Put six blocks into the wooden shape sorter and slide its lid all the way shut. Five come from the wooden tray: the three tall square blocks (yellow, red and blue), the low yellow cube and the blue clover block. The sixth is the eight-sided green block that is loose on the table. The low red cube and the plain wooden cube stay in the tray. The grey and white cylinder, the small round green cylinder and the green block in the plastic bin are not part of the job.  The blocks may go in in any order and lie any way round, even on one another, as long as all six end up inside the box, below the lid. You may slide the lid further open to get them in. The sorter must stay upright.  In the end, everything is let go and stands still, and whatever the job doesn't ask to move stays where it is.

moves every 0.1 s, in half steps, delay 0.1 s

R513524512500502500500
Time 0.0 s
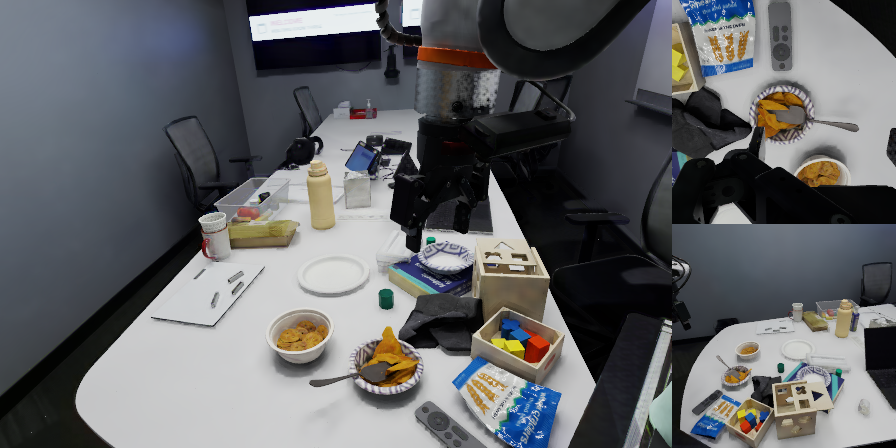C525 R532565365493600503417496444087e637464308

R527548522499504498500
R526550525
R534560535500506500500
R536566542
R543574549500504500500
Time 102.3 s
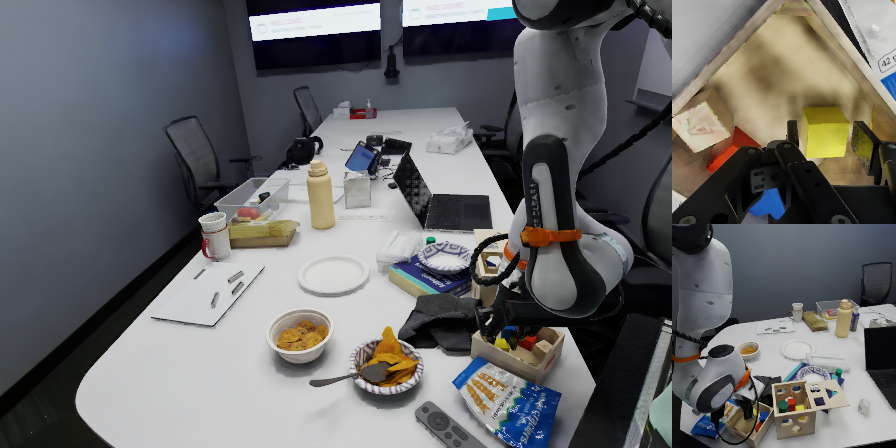C525 R577650407491599510400491501044e584486388

hold
R501500502500500500460
R501500502500500500460
R501500502500500500460
R503500501500500500470
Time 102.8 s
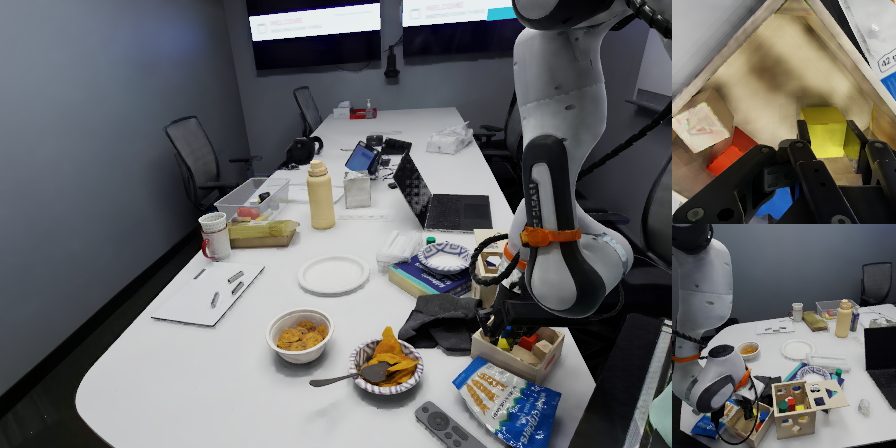C525 R577650407491599510400491501030e584486388

R503500501500500500470
R503500501500500500470
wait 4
R507478495
R514456491
R519432487
R523408481
R528392482497492499490
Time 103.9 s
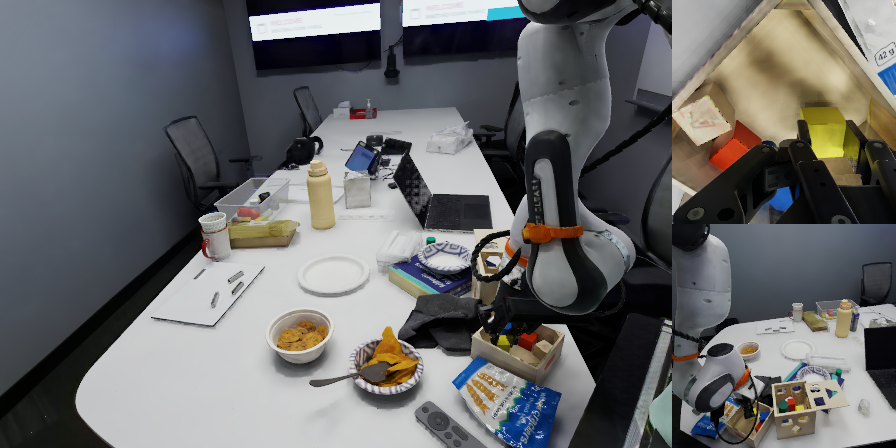C525 R577647407491599511400490502030e587483386

R526384484497484499490
R523388500497470499490
R524396513499460496490
R523406522499452496490
R526414531502450493490
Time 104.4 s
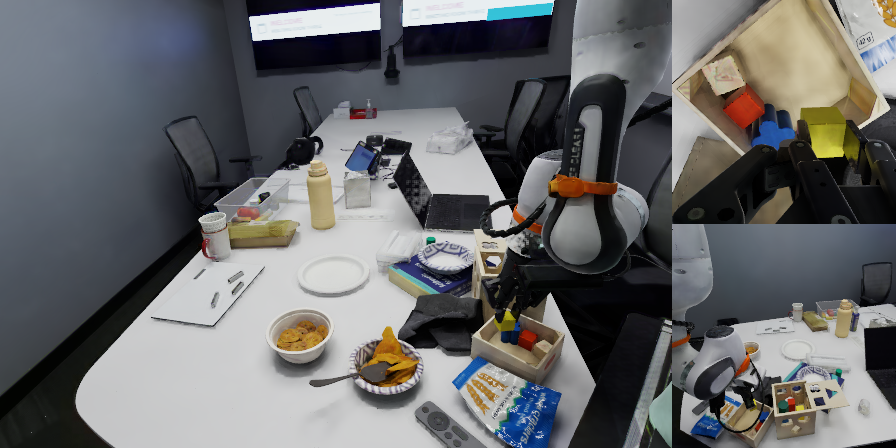C525 R578632409488599508401489488029e602469374

R527420539502444493490e622458414
R527420548503438490490e619466416
R527416558503430490490e621474417
R531410570505422490490e632482417
R534404584507414489490e642490420
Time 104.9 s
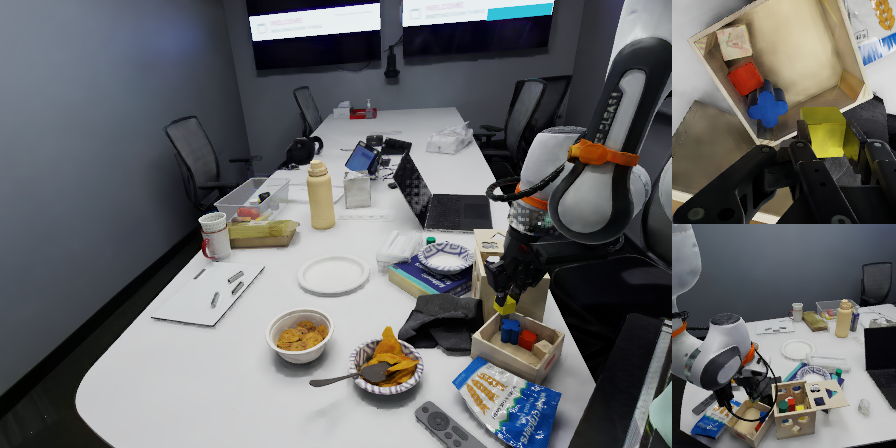C525 R578624411486599505405488471029e617464367

R534398596509408490490e650498426
R532398608510404492490e653510440
R529398617509404495490e654520454
R527410624510408499490e642530475
R523428619509420501490
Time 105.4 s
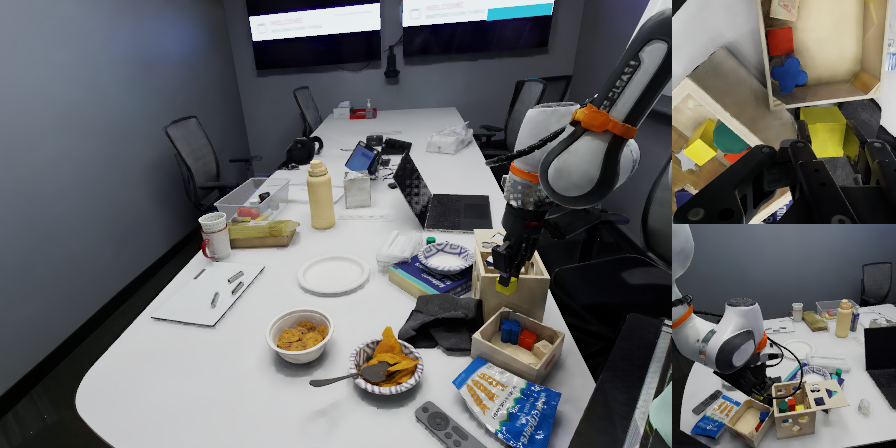C525 R582615421490599502424494436029e631463361

R514464595503434503490
R507492568500442500490
R502506542497456499490
R500514536499462496490
R501516532499466496490
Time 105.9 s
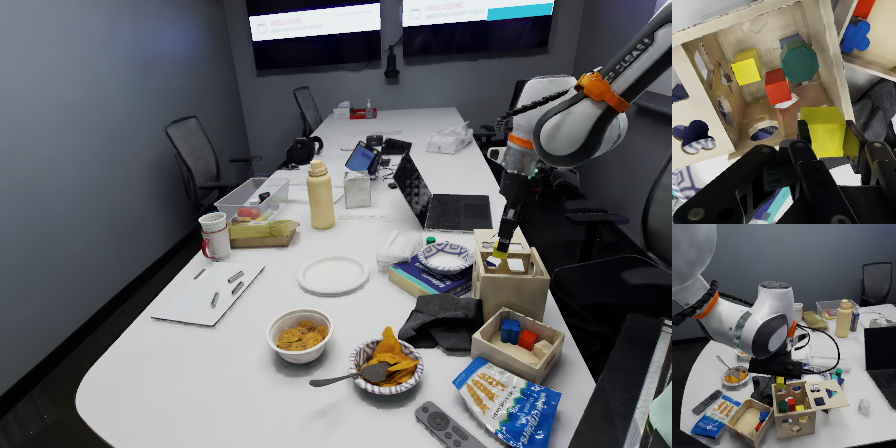C525 R585608438487599502452495412029e647469363

R503518533498468494490
R504518530498472494490
R504516522498478494490
R504514518500482494490
R505514515500482494490
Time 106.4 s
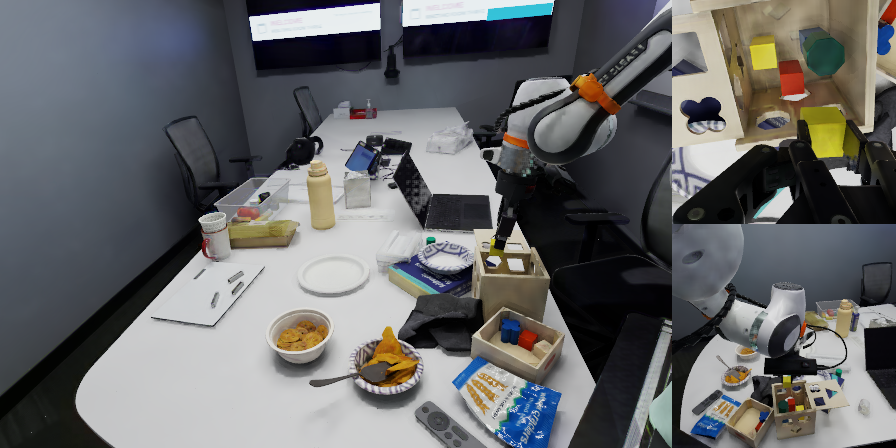C525 R585609444486599500466495406029e650474368

R506516517500482494490
R506516517500482494490
R506516517500482494490
R506514511498486494490
R505514507498490494490
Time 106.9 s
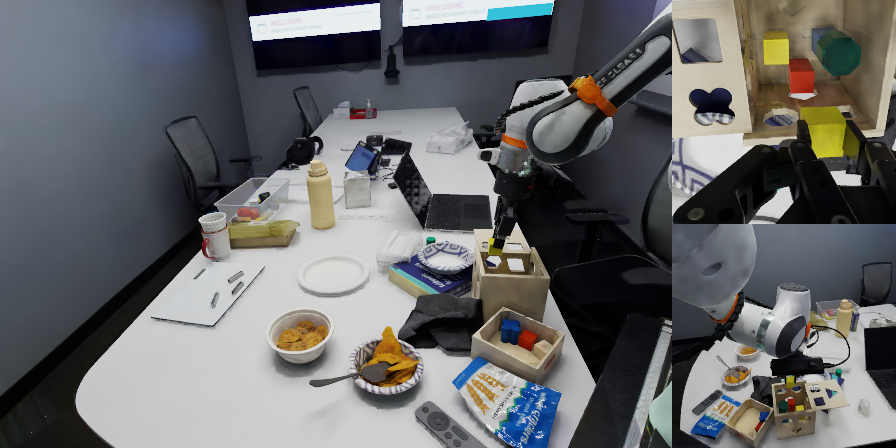C525 R585610446486599500474496404029e652476371

R505512502498494494490
R504512501500494494490
R504510501499494492490
R504510501499494492490
R504508501500496494490
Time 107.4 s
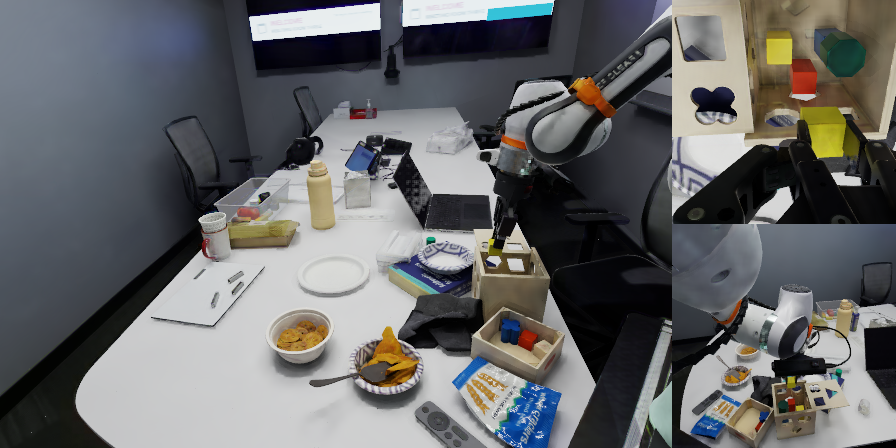C525 R586611447487599499476496403029e653477372

R503504501
hold
hold
hold
hold
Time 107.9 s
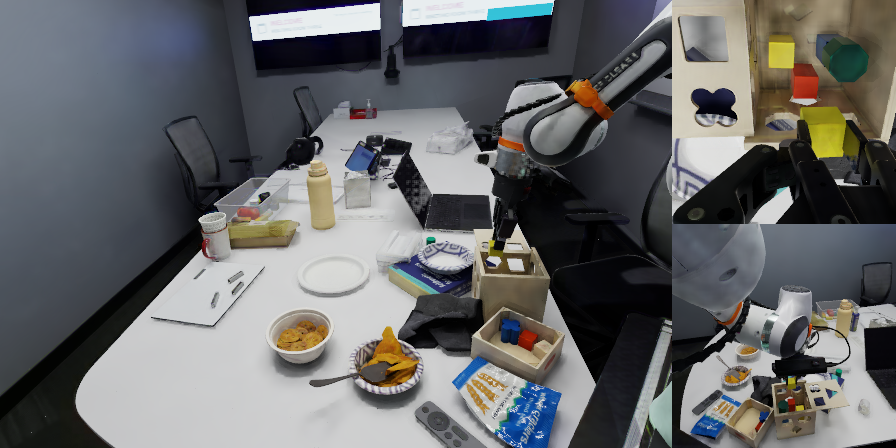C525 R586612447489599499478496403029e651477373

Re474484499
Re447468495
Re421454494
R501496504e398444487
R507492502505498496490e385440481
R510492499504498494490e381442476
R513496493504498494490e385450475
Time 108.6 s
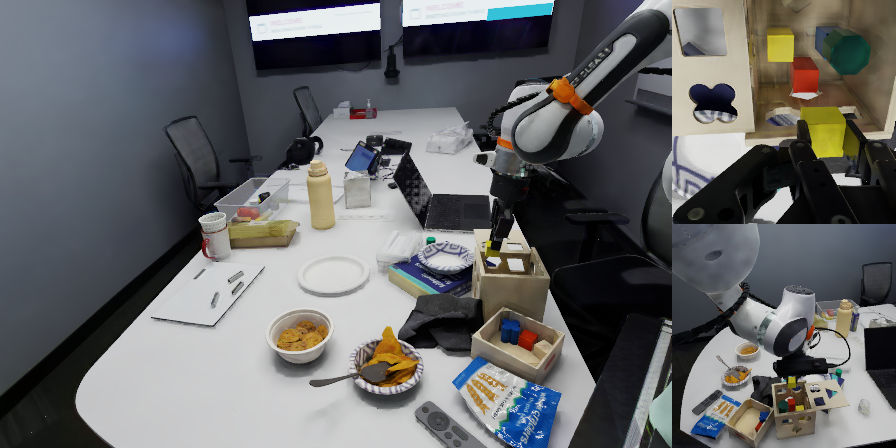C525 R584612448487599498477495403029e641472373

R512500492e390460477
R507504489e400472480
R500506489e406482487
R495508491
R491510493
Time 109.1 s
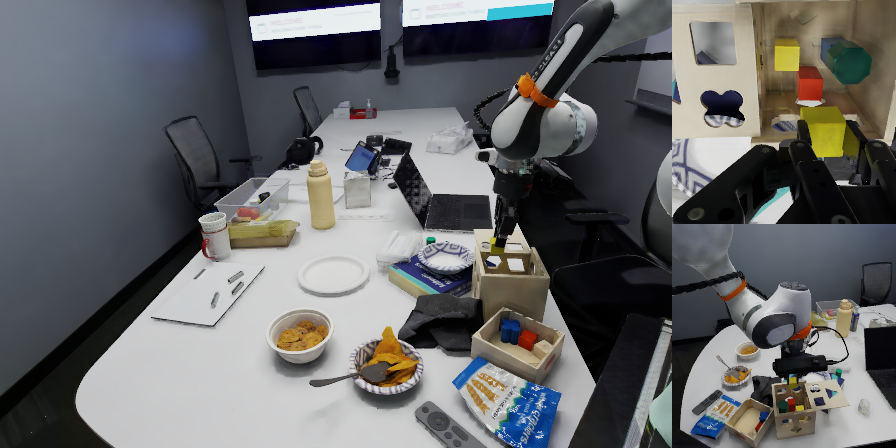C525 R587610448491600501477499403029e621464368

R492514494495500504490
R496516495495502504490
R497514499495502504490
R492510501
R490508501
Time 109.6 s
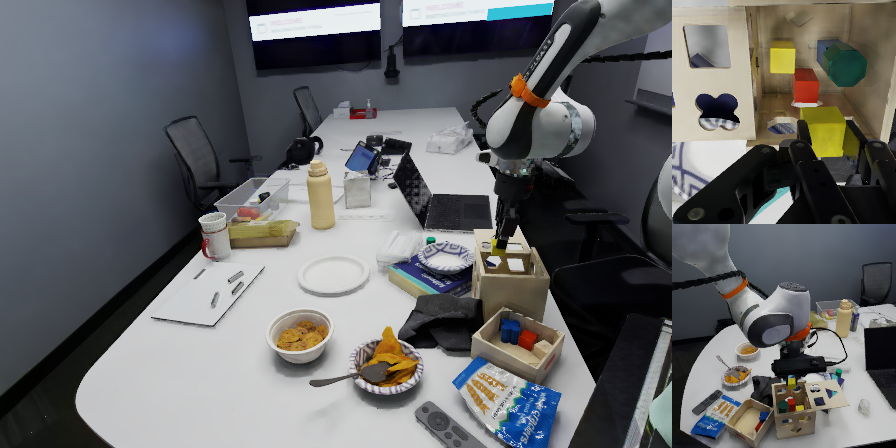C525 R587611447490600500477497403029e617464367

R489502504
R492500507
R494498508
R498498507
R501498504
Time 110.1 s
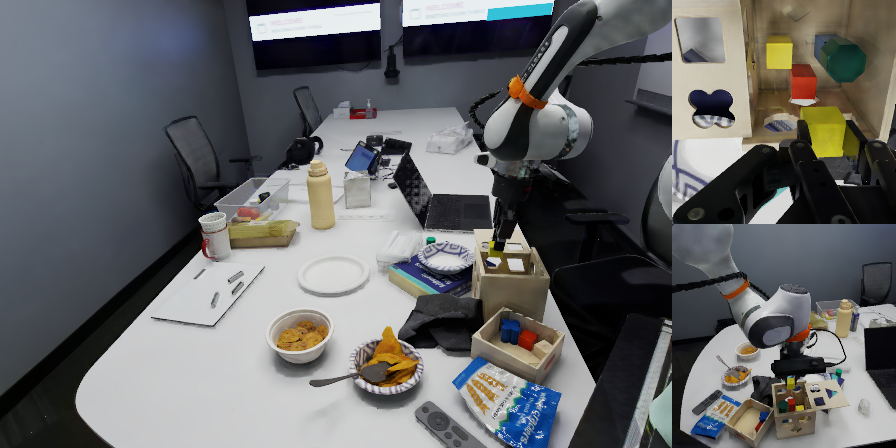C525 R586612447489599499477496403029e617464369

hold
hold
hold
hold
hold
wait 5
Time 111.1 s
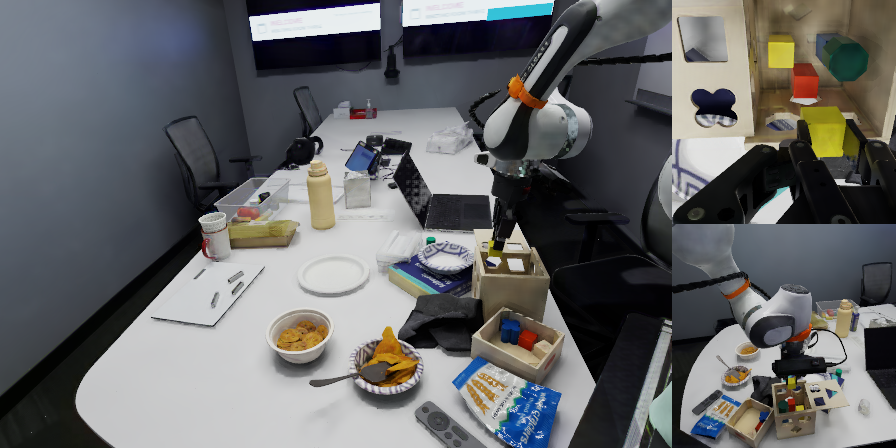C525 R586612447489599499477496403029e618465369

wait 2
R500524500498504501490
R500550500497508503490
R496574499497506503490
R489588506
R484580510
R481572511
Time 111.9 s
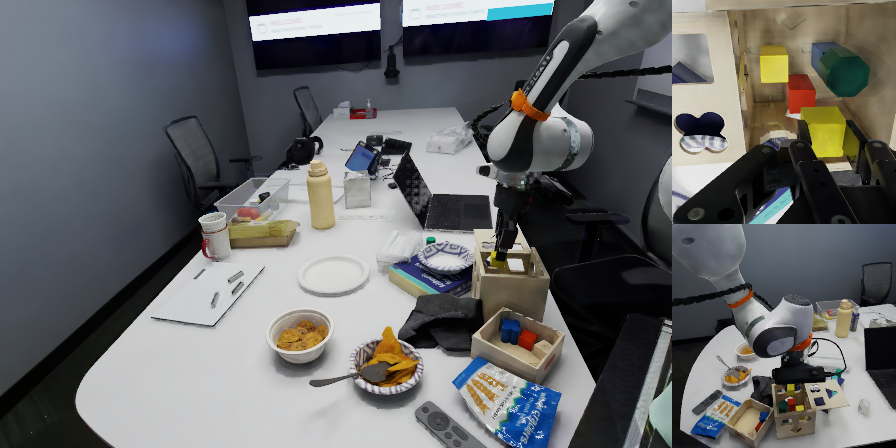C525 R587620445489599496475493403029e620468375

R482560510
R485550512
R487542511
R489534510
R489526510
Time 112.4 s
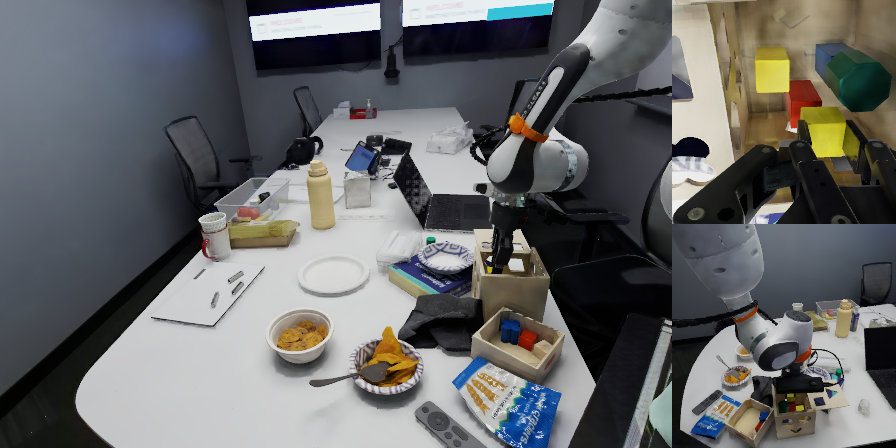C525 R586629445488599495475492404029e621474383

R490522508
R492522507
R491524505
R493526505
R491522505
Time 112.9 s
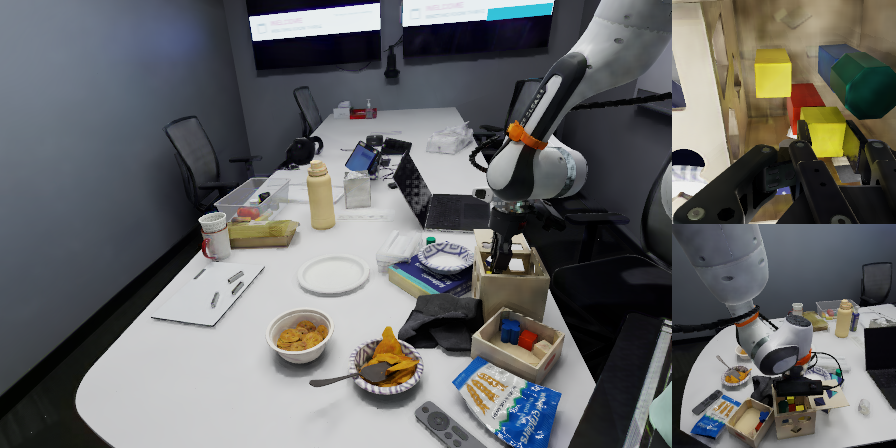C525 R585633445488599495475492404029e621476386

R491516505
R492512507
R492508507
R492506507
R492506507
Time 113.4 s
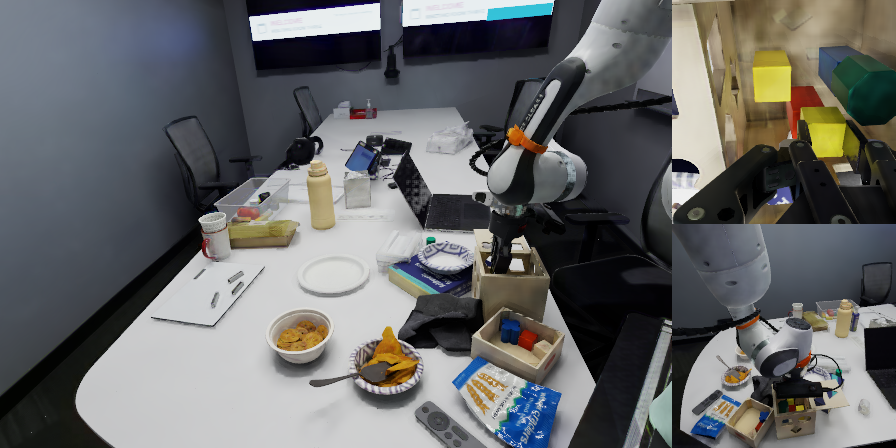C525 R585634445488599495475492404029e621477387

R493506505
R494506502
R498504501
hold
hold
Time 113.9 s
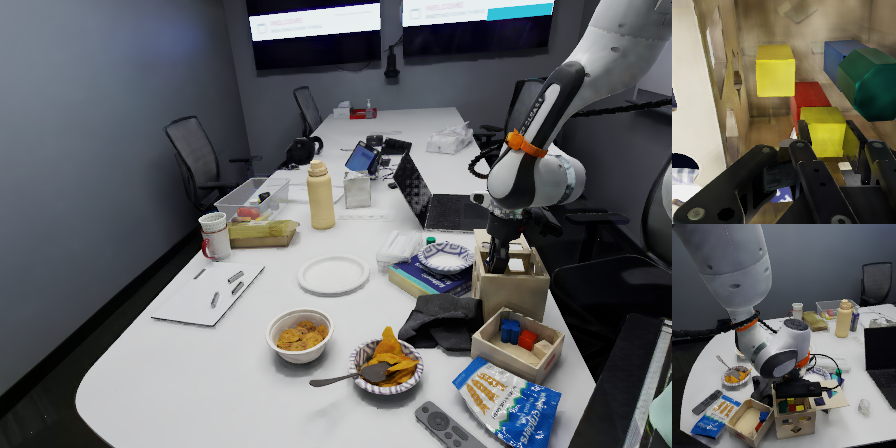C525 R584635446488599497474494404029e620478388

hold
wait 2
R500498500500500500514
R500498500500500500508
R500498500500500500508
hold
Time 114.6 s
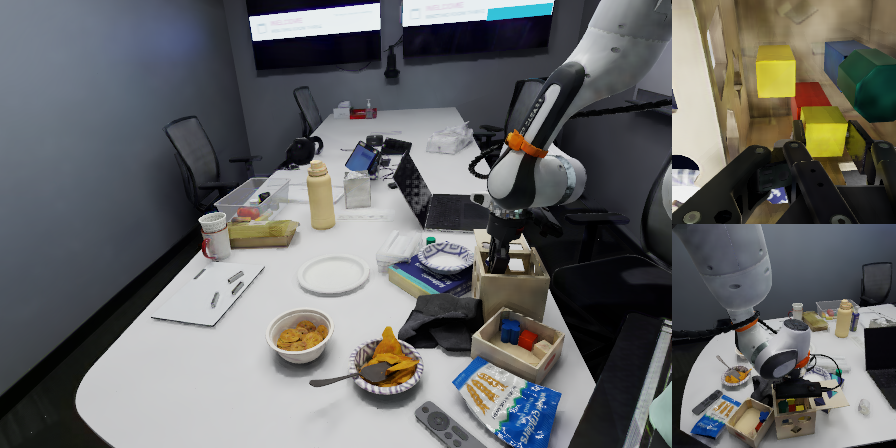C525 R584635446488599497474494404036e620478388

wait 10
R500482500
R500466500
R501434497
R504406492
R511396464499512496500
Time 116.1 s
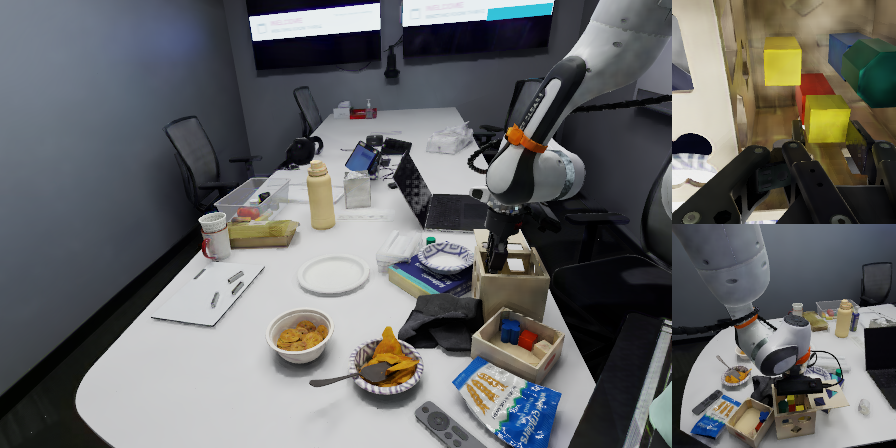C525 R583631448487599499474495404037e620475385

R517394435498522494500
R522418401499532492491
R524438381501540491491
R527460395501534491493
R528470399503536490500
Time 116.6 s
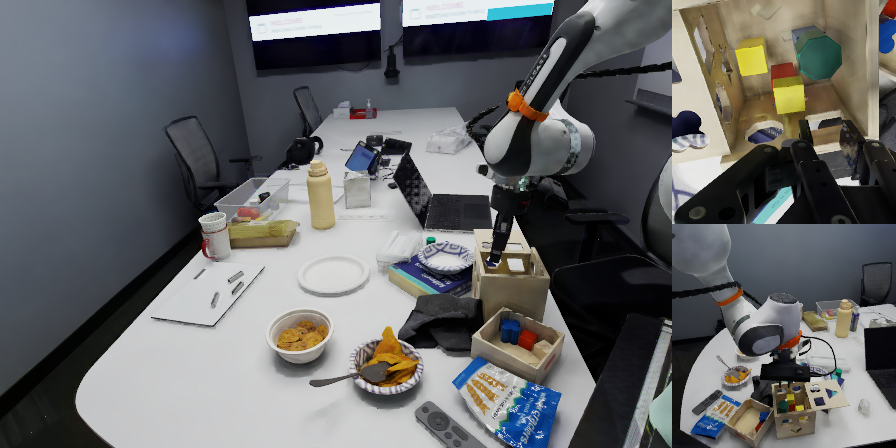C525 R583616439488599501459495409027e616465368

R529476403505540490500
R527482420504534492500
R526502423505538490500
R525520426505544490500
R518548430505550490500
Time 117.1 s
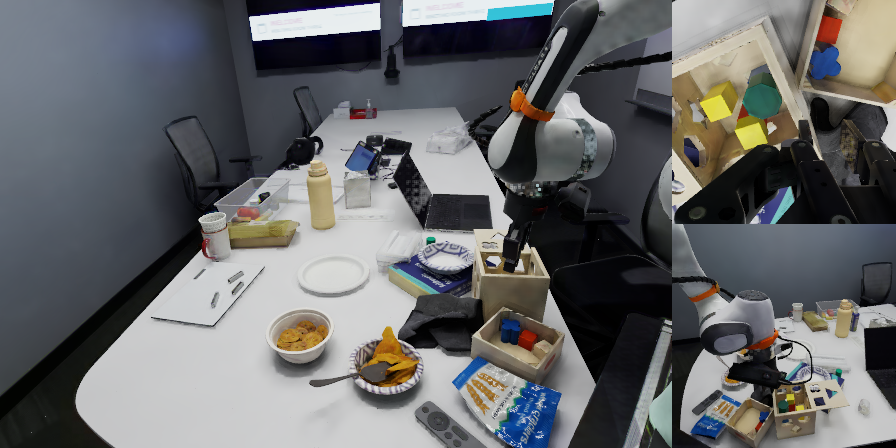C525 R586614425493600503440498420027e609459355

R515568435505550490500
R509560454504538492500e538520571
R503572461501540497500e532532597
R499580462500540500500e517540608
R496582463498538501500e497544611
